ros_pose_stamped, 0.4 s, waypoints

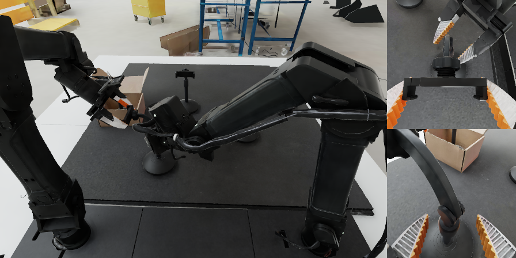R 265 119 135, 67 52 -53, 64 -76 6, 54. L 269 199 201, -2 -71 -70, -100 3 0, 73. Camera -207 -4 561, 76 2 -65, 2 -100 0
right_pose: {position: {x: 0.2650, y: 0.1190, z: 0.1352}, orientation: {x: -0.817, y: -0.313, z: -0.464, w: 0.141}}
right_gripper: {position: 0.0541}
left_pose: {position: {x: 0.2687, y: 0.1990, z: 0.2008}, orientation: {x: 0.642, y: -0.662, z: 0.269, w: 0.278}}
left_gripper: {position: 0.0733}

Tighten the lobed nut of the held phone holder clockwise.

right_pose: {position: {x: 0.2525, y: 0.1199, z: 0.1621}, orientation: {x: -0.728, y: -0.483, z: -0.438, w: 0.211}}
right_gripper: {position: 0.0594}
left_pose: {position: {x: 0.2689, y: 0.1990, z: 0.2008}, orientation: {x: 0.642, y: -0.662, z: 0.269, w: 0.278}}
left_gripper: {position: 0.0578}
